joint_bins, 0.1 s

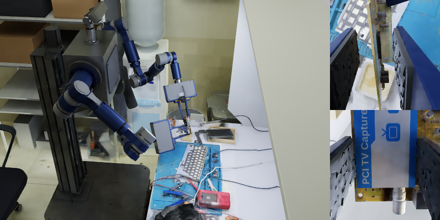R joints -40 81 -30 -93 -52 75 -7, 444 -52 137, 85 53 -4, -26 48 84, 38. L joints -112 -110 136 -107 -9 104 18, 436 17 175, 25 -46 -85, -94 -32 -10, 23. Camera 491 -1561 1288, -8 82 -56, 100 10 0

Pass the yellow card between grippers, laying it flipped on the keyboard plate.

128 128 128 128 128 128 128 0 128 128 128 128 128 128 128 0
